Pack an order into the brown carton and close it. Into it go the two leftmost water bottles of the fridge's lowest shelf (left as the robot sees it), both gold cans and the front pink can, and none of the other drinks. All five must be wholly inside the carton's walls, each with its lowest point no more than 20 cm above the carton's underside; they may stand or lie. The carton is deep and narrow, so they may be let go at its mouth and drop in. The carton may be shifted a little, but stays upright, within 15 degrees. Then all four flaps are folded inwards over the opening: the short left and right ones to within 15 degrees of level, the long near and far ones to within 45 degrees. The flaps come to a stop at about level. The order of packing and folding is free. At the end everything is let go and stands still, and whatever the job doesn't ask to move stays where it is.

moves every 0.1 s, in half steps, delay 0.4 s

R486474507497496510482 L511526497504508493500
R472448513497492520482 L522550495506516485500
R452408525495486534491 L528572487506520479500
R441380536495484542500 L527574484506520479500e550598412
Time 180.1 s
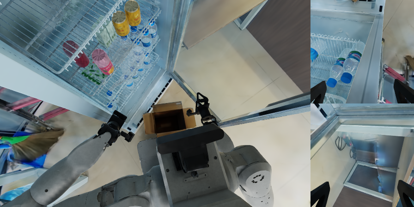C579 R569778319476539589490408538089e629747174 L452728272492595530448522417089e379680179

R433368540496484545500 L523574485508520479500e563608405
R433364542496484547500 L522568495512520476500e573608404
R432366544495484548500 L521576497515522475500e583598400
R432364546496484547500 L523590483509524473500e588588401
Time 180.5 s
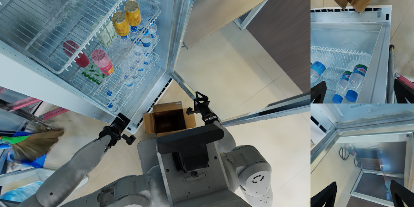C579 R563769321465541584504411544071e628750177 L457738270505594534440530426089e382688171

R434364547496484547500 L522594479509526473500e591580406
R431362548495484548500 L518594478509524473500e591570416
R428354551494484552500e407556631 L512592476506518477500e592566425
R424348554491482556500e392550641 L508588477505510481500e585556438
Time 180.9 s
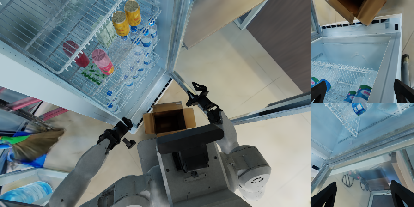C579 R550746328445531577527419552071e622760190 L461749268521591537434541437089e393703156

R424350554492482554500e383540643 L505580483507504483500
R437376543494486544500e403528617 L499548489503498490500
R432366546493484548500e386520625 L497548487502498492500
R425356548492482552500e374510630 L501556488507502489500e535514476
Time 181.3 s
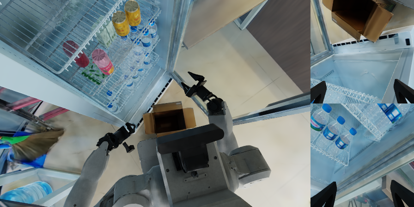C579 R539725335432518571543431559071e610769208 L465766264540584536431554451089e407714142

R421350556492480554500e366498636 L499576481506502487500
R418342559491480558500e364486640 L495584474502500486500
R413336562490478560500e362474639 L494576478506502487500
R410328565490478561500e360462637 L492574477505502489500e483484502
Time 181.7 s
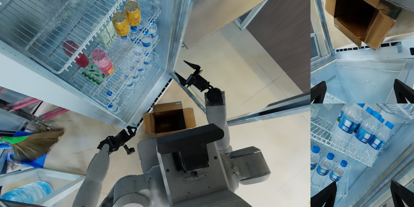C579 R530707342424503564554448566071e594773226 L466777262548579539435562456089e416719135

R407324568489478563500e357450632 L488578474503502488500e465476514
R410328567490478561500e362442621 L484570475503504490500
R410334565490480560500e367434610 L476564483503502497500
R425360555493482550500e399442591 L486532498e473488518
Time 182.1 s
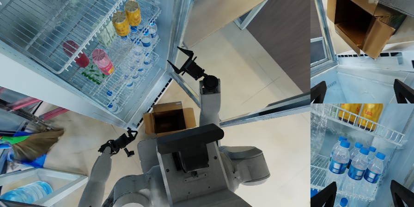C579 R518687350419484557559468574071e576772243 L467792257556572540440569460089e422721132

R441388542494486538500e429452572 L497508505e464480519
R468436520499494518500 L494494509
R492476506 L489496510
R506498502 L496498507
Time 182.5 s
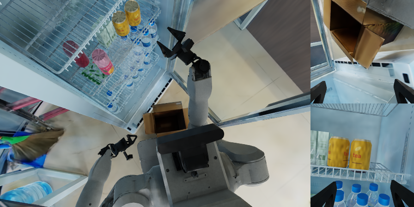C579 R506665360422463551557492582071e558766259 L466805251562568540444573462089e418719134

R506500502 L498498506
L497498505
L497498503
hold
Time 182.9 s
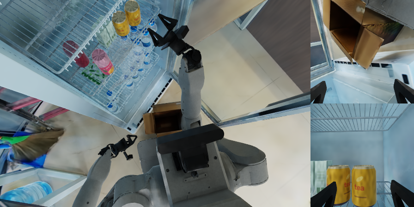C579 R499654364425454547553501585071e549760267 L465805251562568540444573462089e414716136

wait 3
R474496520493496488500
R448492540486492476500
R433482550483490469500e541454617
R429478549485488469500e546446622
R436494547488492474500e540452600
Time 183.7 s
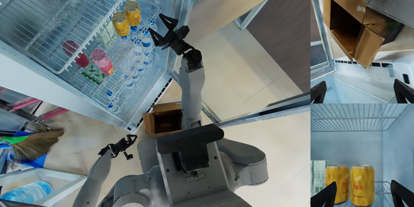C579 R499654365424455548553501585071e550760269 L465805252562568540444574462089e414716136

R442498547491496479500e521454576
R451502535493498486500
R451504522493496488500
R470502513496498493475e515480529
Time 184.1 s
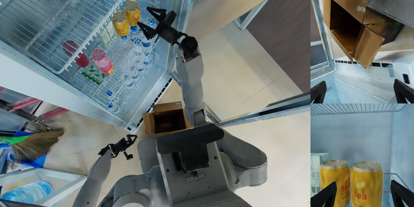C579 R486653372415475546547501588071e555753284 L465805252562568540444574462089e414716136

R482498504499498498475e525490523
R498498501501498498485
R505498503500500500485
R507476496502500507485
